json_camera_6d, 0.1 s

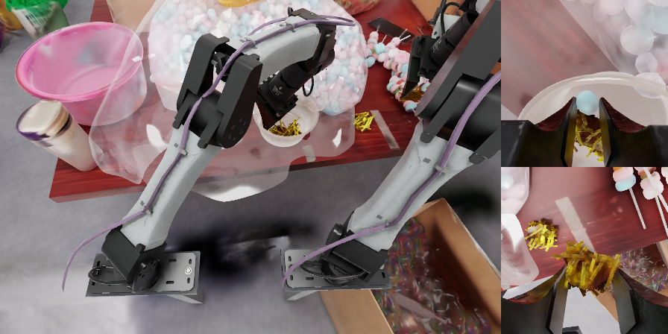R 379 -169 608, 6 20 98, 97 21 -10, 47. L 47 -115 683, -45 33 83, 61 -57 56, 24. Camera 564, 1 -50 -87
{"right": {"position": [0.379, -0.169, 0.608], "rotation": [0.230, -0.956, 0.180, 0.971, 0.215, -0.102], "gripper": 0.047}, "left": {"position": [0.047, -0.115, 0.683], "rotation": [-0.657, -0.752, -0.055, 0.606, -0.569, 0.555], "gripper": 0.024}}

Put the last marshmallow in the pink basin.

{"right": {"position": [0.378, -0.168, 0.608], "rotation": [0.230, -0.956, 0.180, 0.972, 0.214, -0.101], "gripper": 0.044}, "left": {"position": [0.050, -0.132, 0.656], "rotation": [-0.668, -0.742, -0.064, 0.621, -0.602, 0.503], "gripper": 0.021}}
